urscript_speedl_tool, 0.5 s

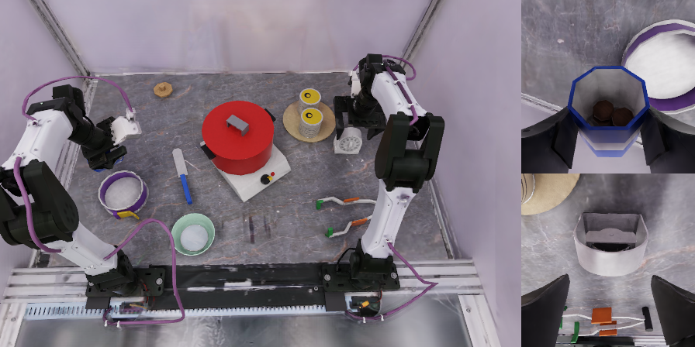R 293 807 565, -2 99 16, 100 2 -2, 87. L -421 780 466, 21 95 24, 41 14 -90, 60. Camera 903, 1 88 47, 100 -1 0

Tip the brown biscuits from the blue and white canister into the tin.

speedl(in_tool([0.000, 0.000, 0.000, 0.00, 0.00, 0.00]), a=5) # right
rq_move(0) # right
speedl(in_tool([-0.066, 0.063, -0.014, -0.16, -0.14, 0.08]), a=5) # left
rq_move(199) # left
